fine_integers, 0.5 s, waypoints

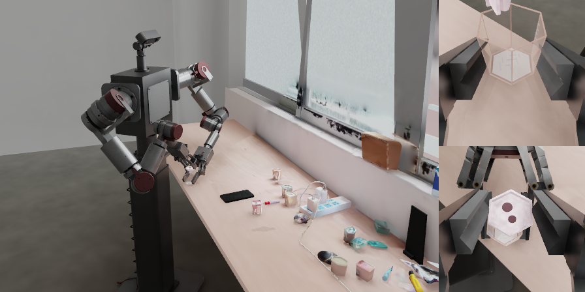R 178 1 97, 9 66 -75, 99 -14 -1, 38. L 170 0 17, -14 -84 -53, -99 16 0, 39. Camera 934 -1679 869, -32 88 -34, 94 34 0
17807,107,9664,-19366,-16791,-7322,3807,17045,31,1709,14507,-17118,8060,3932

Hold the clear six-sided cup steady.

17483,415,9064,-19340,-16820,-7439,2284,16997,-12,1631,14535,-17176,8012,3353
